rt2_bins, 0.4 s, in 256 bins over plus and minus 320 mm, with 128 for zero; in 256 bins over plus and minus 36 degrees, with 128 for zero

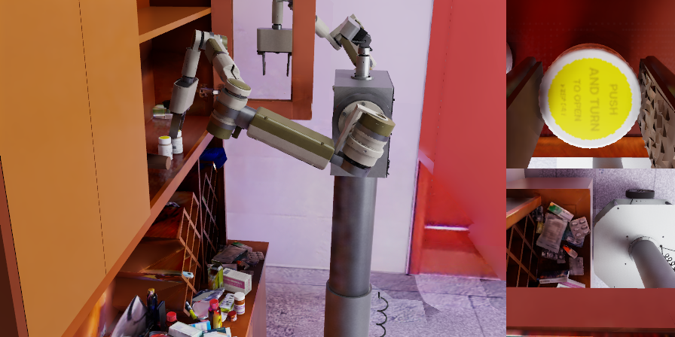R 308 -479 716, 1 -3 -100, -100 0 -1, 84. L 568 63 623, 26 0 -97, 0 -100 0, 37. Camera 81 1768 1139, 13 -93 -34, -99 -14 0

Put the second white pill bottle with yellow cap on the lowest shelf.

0 128 128 128 128 128 128 0 128 128 129 128 128 129 77
